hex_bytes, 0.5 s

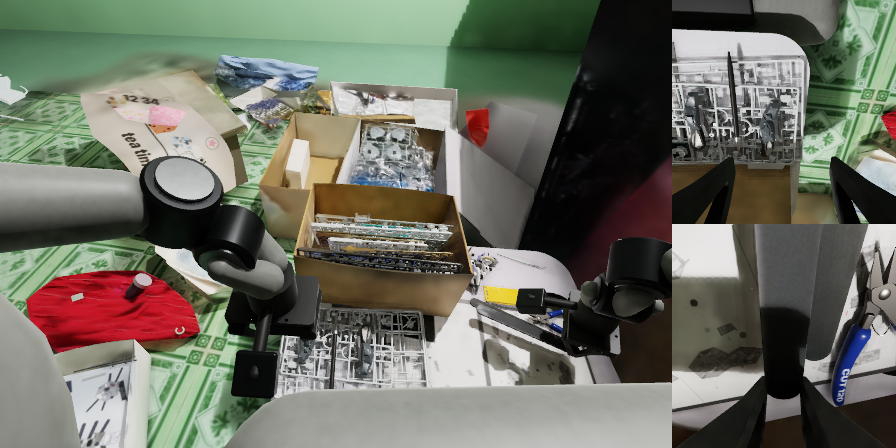R 419 576 249, 14 99 -7, 47 0 88, 21. L -76 432 208, -1 100 0, -100 -1 6, 60. Base. Camera 615, 0 72 69, 100 1 0

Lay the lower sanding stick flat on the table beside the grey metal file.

76FC2B7067927C6549DA8800800800800800800555800800800
